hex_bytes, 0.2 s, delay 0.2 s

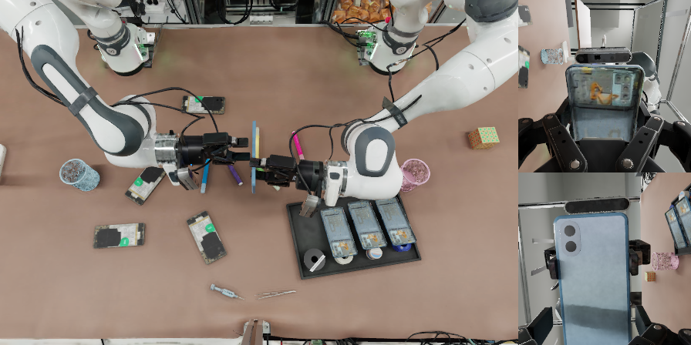R -33 723 320, 100 -1 1, 1 100 0, 85. L -29 723 271, -99 -1 13, 1 -100 -1, 78. Camera 1063, -1 94 34, 100 1 0

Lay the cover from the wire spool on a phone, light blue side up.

7FE7F380D7F48087F80007FF804802800800800663
